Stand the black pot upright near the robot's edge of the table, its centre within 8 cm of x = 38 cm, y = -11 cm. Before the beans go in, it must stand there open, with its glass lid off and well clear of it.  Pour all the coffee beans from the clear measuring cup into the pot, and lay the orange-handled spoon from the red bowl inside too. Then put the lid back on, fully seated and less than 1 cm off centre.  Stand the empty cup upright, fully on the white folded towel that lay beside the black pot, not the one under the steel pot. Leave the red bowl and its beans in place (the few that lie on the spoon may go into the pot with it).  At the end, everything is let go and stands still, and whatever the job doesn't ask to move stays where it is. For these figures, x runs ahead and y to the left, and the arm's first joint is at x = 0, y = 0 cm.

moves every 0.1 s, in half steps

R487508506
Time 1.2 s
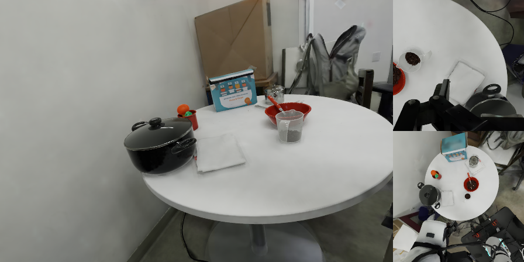C523 R537483355490599491420487441088e626397276

R475516514503498501500
R441540532507494502500
R413560548509490503500
R385578561511488503500
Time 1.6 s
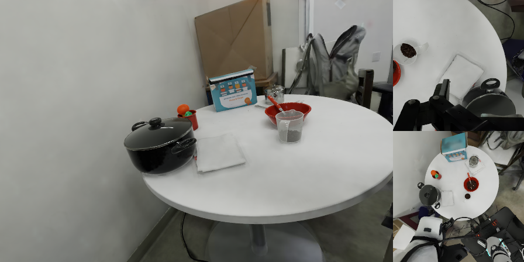C523 R530488359488599495422487439088e621396280

R372588572511486503500
R364594580511484503495
R361594584513484502495
R360592586513484502494
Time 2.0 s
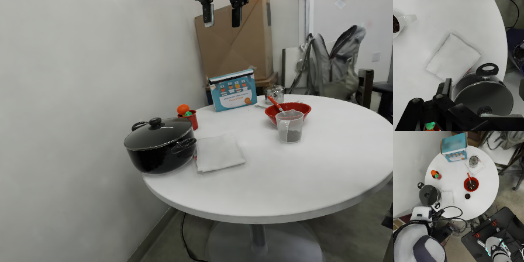C523 R512502368486599500426490434082e607398294

R358590587514484504500
R357590585514484504500
R357590585514484504500
R355592585514486504500
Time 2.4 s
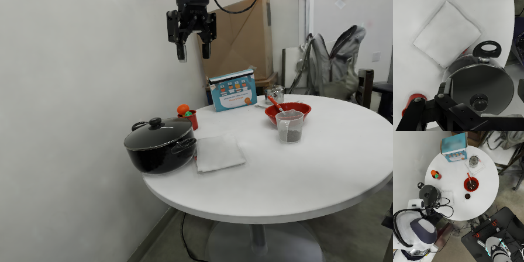C523 R493515379483598506431492428080e592406309

R355592585514486504500
R354592586514488504495
R354594588515488506495
R353594590516488505495
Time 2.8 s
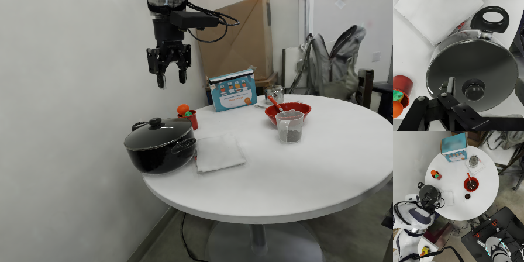C523 R474529389479597510437495423075e577419320

R354596592516488505500
R373582582516490503500
R393568571513492502500
R429540553511494501500
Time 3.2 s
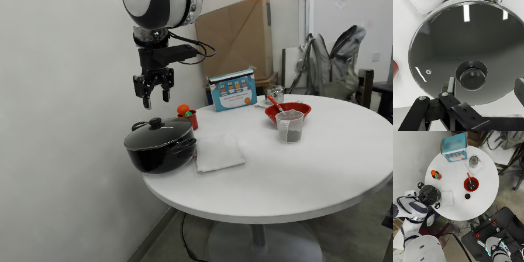C523 R457541397476596514440497420074e565435327

R457518537508496499500
R479502526506496498500
R492496520506496498500
R498496513505496496500
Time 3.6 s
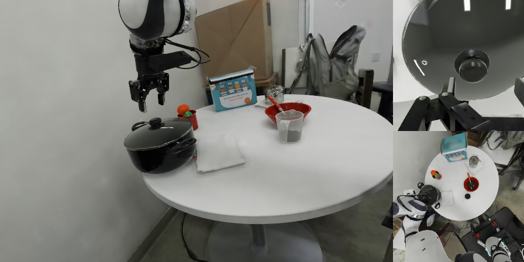C523 R453542400475595516441498420074e563441329

R501498510503496495500
R502502508
R503504503
R503504501
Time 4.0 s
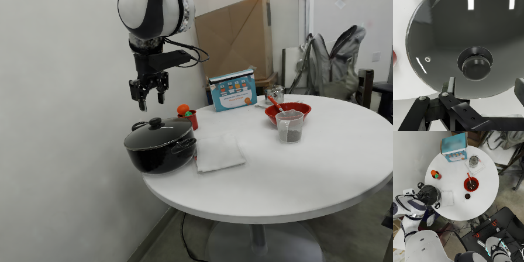C523 R453542402476596517442500419074e562441329

hold
hold
hold
hold
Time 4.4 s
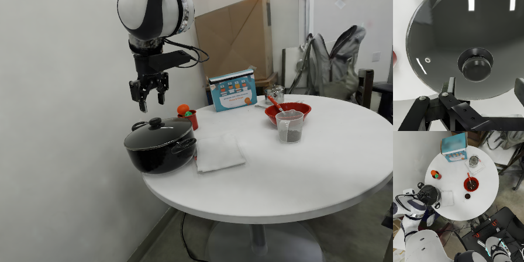C523 R453542402477596517442500419074e562442329

hold
R501506502
R499514503
R494534508
R487550513
R484558516
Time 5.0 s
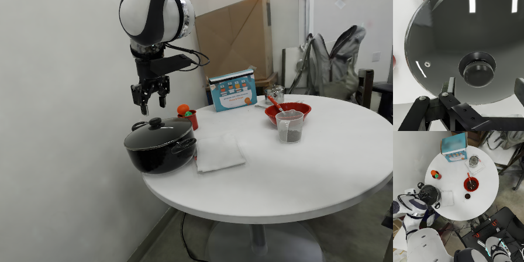C523 R453546402477596516442500419074e561445330

R481560519
R480550517
R480538515
R481524513
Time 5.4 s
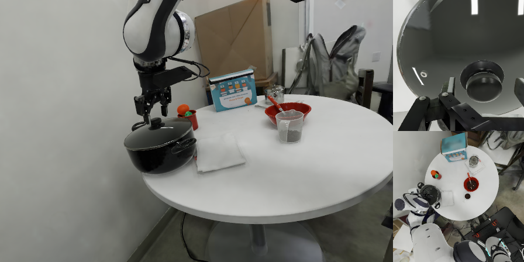C523 R452554404478596516442500419074e559451331

R485514511
R488508508503502503488
R490504508503502503488
R491502505503502503491
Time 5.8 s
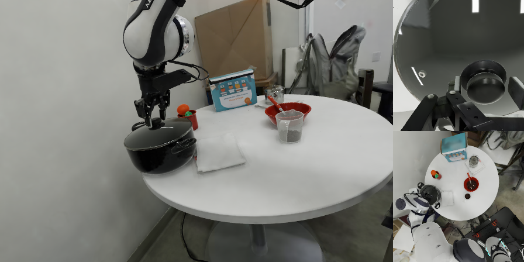C523 R451556404478596516442500419061e558453331

R493500504
R495500504501502504460
R495500504501502504460
R495500504501502504460
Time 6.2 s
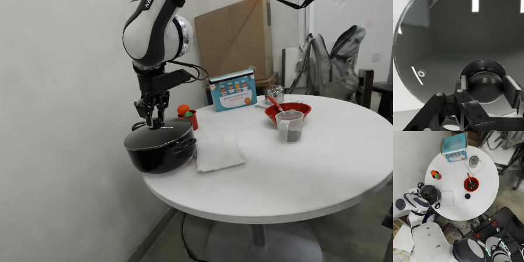C523 R451556404478596516442501418046e558454331

R495500504501502504460
R495492504501502504460
R495482504501502504460
R497452503501502504460
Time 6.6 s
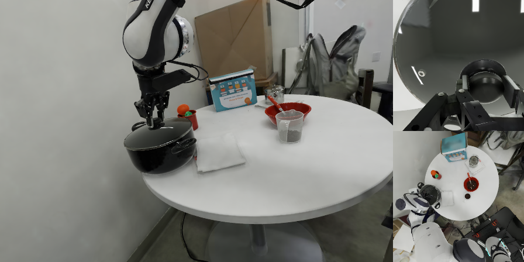C523 R451556404478596517442501418045e558453331

R497420503
R497404503
R500394500
R504414494
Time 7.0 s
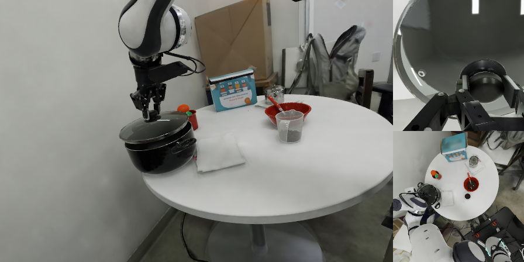C523 R449548406475595519442501418045e559451331

R511438490
R513460487
R514472485495502497490
R514476485495502497490
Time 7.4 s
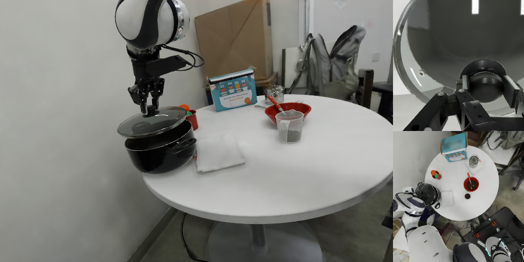C523 R449544406475595519442501419045e559449330

R512474486
R510474486
R508478487
R507486489
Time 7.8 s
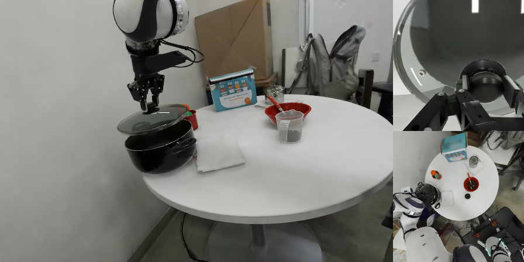C523 R450541406477596518442501419045e560447330

R503494491
R501502496
R499506498
R498506501
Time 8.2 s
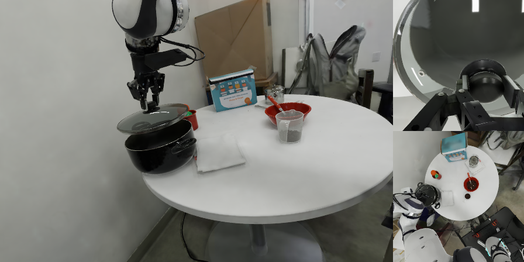C523 R451541404477596517441500419045e560445329

R497502503
R496500506
R494500506
R493500504
R493500504
R493500504
R493500504
R493500504
R509500514501502502490
R523502524501504502490
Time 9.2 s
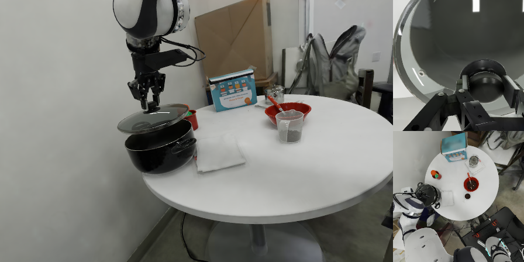C523 R451541405477596517441500420045e561445330

R563504551503510501490
R600506573502516499490
R634508588502520499490
R655506594501524497490
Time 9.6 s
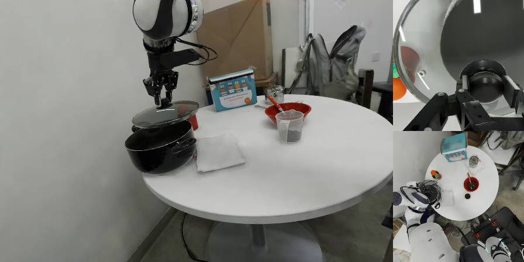C523 R463543417477596519434499425045e565444334

R665502591501524497490
R665500585501524497490
R661498580501522497490
R658498578499522498490
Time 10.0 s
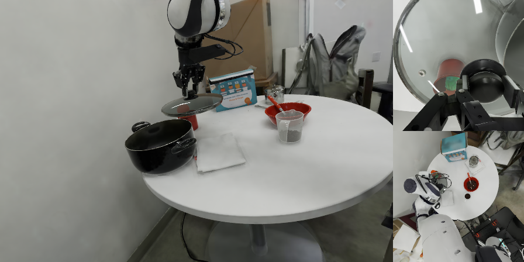C523 R486544434481596522424499435045e573439339

R657498579499520498490
R655500580501520497490
R642512573501518497490
R627522566502516499490
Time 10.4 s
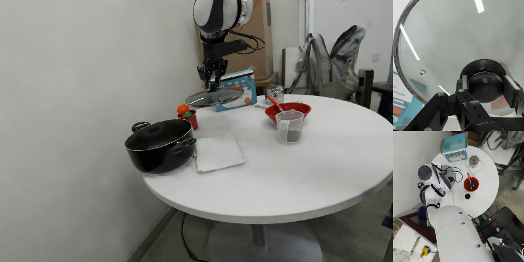C523 R508545448484596524416499446045e580438343

R600544547502512499490
R576562538502508499490
R545592523
R523614513
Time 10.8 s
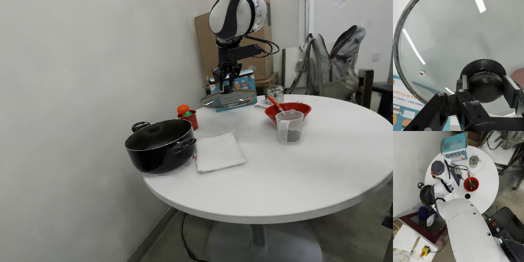C523 R520553454485596524413499451045e584441347

R509626508
R501630508
R497614511
R497598516506496498490
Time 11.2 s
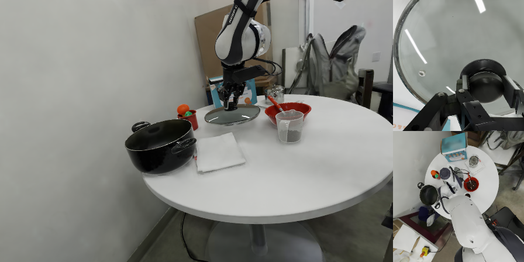C523 R521572452485596523413498452045e582450350

R495572518506496498490
R495552518506496498490
R497534518506496498490
R499524517506496498490
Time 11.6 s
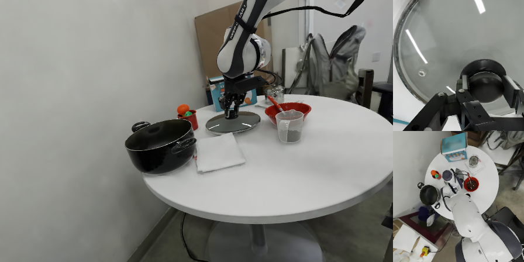C523 R521580453485596524413498452045e581457352

R501514515
R502510512
R501508510503496497526
R503508509503496497526
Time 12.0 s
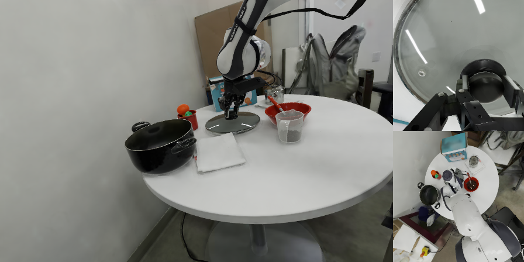C523 R520580454485596524412498452049e581458352

R502508508503496497526
R506514504501496497517
R508520498501498496508
R507520496
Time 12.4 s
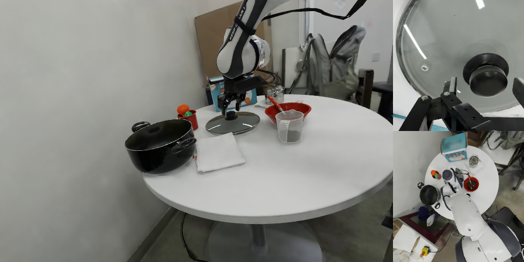C523 R521580455485596525413499451071e580458352

R503516495
R497508499
hold
hold
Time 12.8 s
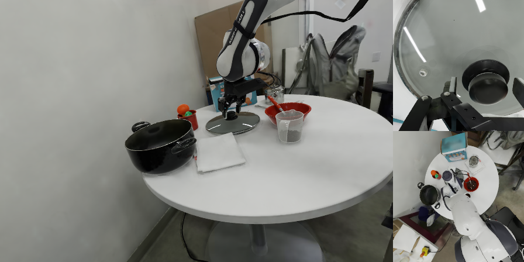C523 R521581454486596525413500450071e579460352

hold
hold
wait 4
R504484492
R505468490
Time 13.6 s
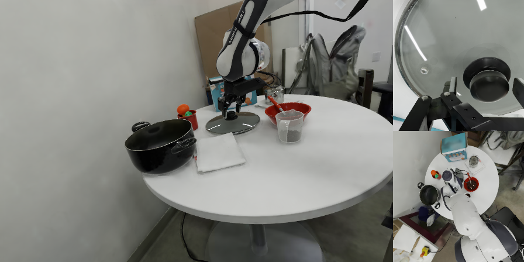C523 R521581455486596526413501450071e579459352

R496430474497492499500
R484394459495484497500
R463374432490470495495
R449368407484462490495
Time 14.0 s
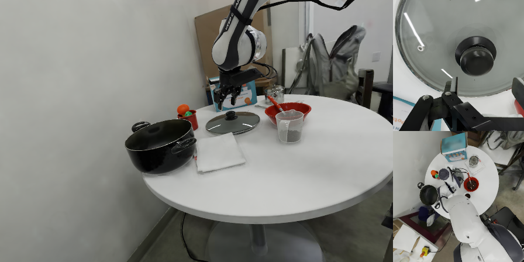C523 R516569454483595525417500444067e580453350

R437386384483456487500
R430408371485454486500
R425446361486452484500
R423472355488452483500
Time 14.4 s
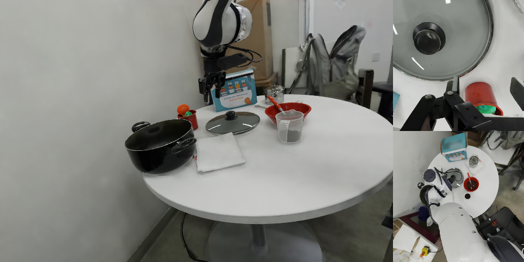C523 R501556438482597516431499427065e578443344

R420490352489452480500
R420498354492452482500
R419498356492452482500
R418494361494452481500
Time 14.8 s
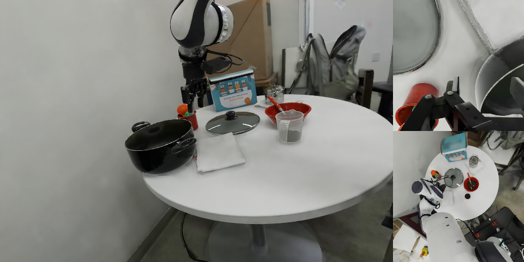C523 R484557417485599508450499413065e572442339

R418492365496454480495
R416492372496454480495
R411492378498454480493
R407496383498454482500
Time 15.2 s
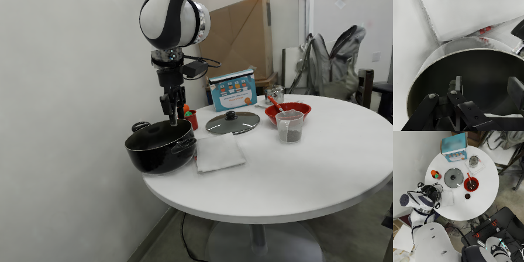C523 R469556395490600502471499404058e565443333

R404502388500454481493
R401506391500454481495
R417506414501460485495
R433506436502468487500
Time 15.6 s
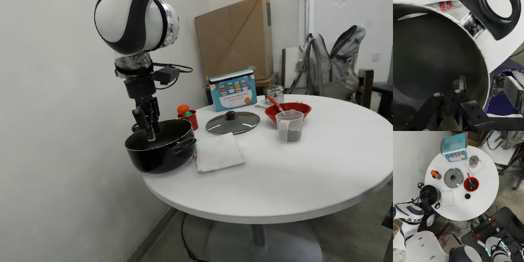C523 R454557376496600499493499400051e557448327

R464504474501480491500
R488502502502490493500
R503498516502494493500
R510496518502496493500
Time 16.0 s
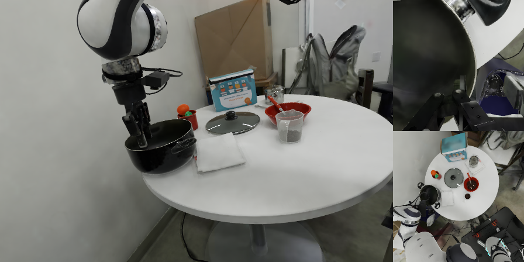C523 R449558373498600499498499400051e554453325

R511494515502498493500
R510494511502498493500
R507494508
R503498503
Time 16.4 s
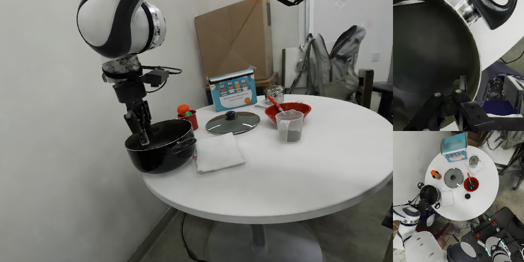C523 R451557375500600500499500400051e554454326

hold
hold
hold
hold
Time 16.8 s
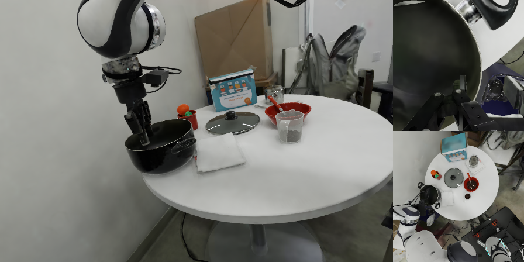C523 R451557375501600500500500400051e554455326

R502506499
R502514499
R500536500
R500554500
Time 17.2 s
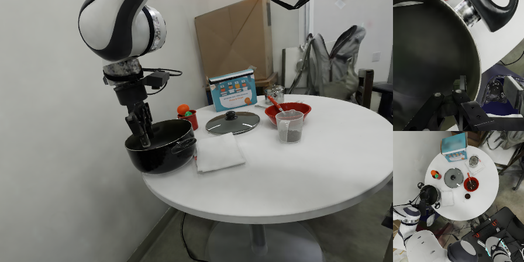C523 R451560374502600499500499400051e553456326

R496564501
R493566504
R487556506504500505500
R486544509504500507500
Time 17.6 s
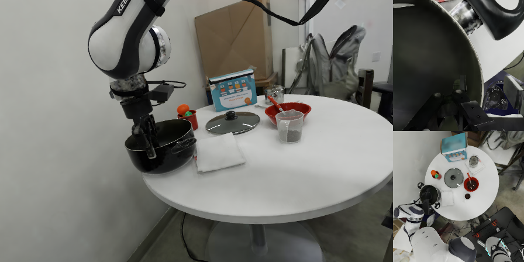C523 R452569373503600498500498400051e552461327

R486528509504500507500
R486518509504500507500
R488510508506500504470
R488506508506500504470
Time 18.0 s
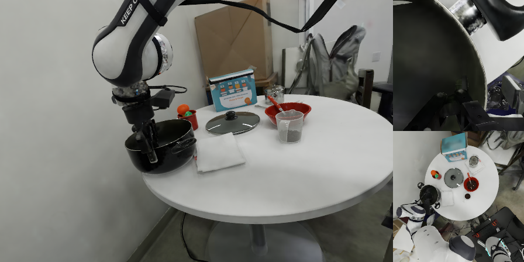C523 R452572374502600498500498400042e552463327

R488502508506500504474
R489502506504500505484
R489502506504500505474
R489502506504500505480
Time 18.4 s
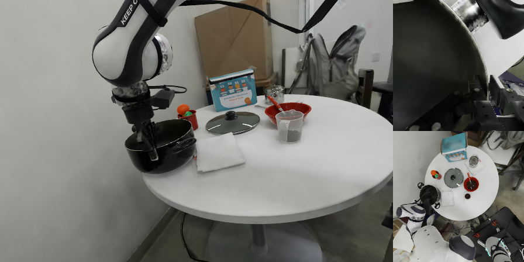C523 R451572374501600499500499400012e552463327

R492502502503500503484
R496502501503500501494
R501496497
R504488499
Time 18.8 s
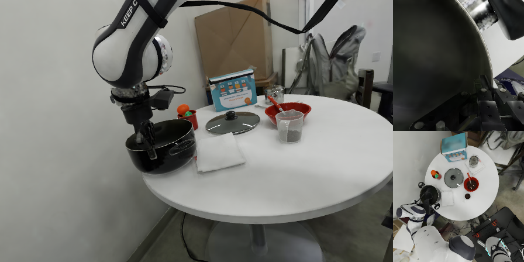C523 R450572375500600500500500400004e552463327

R504460499
R504434499
R504418499
R506408498
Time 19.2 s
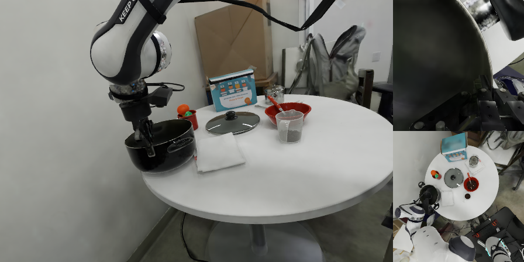C523 R449569375499600500500500400004e552462327

R511420494
R512434492
R514444491
R513452489
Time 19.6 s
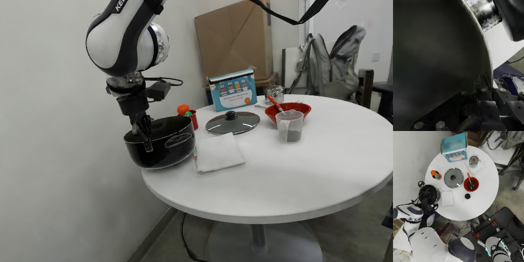C523 R449566375499600501500501400004e552460326

R513454489
R510454492
R506458498
R503468501
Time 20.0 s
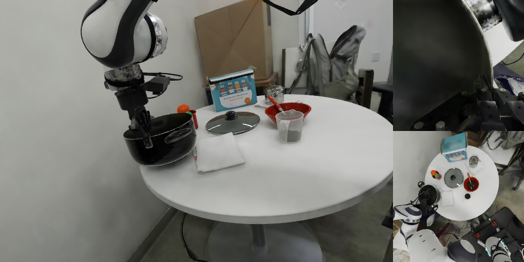C523 R450561374501600499500499400004e553457326

R501484504
R501498504
R501508504
R499512504
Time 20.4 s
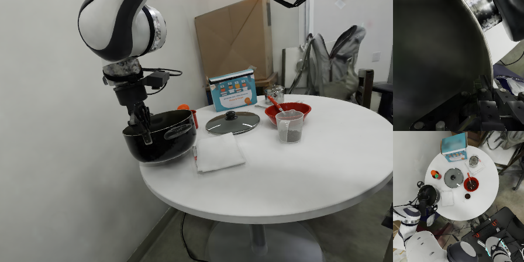C523 R451559374501600500500500400004e554454326

R496508506
R491504505
R491502505
R491502503
R491502503
R491502503
R491502503
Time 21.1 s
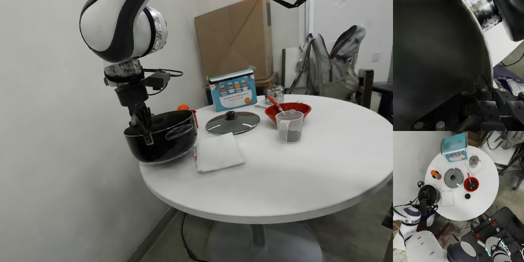C523 R452559374501600500500500400004e554454326

R491502503
R492504502
R494504502
R496504501
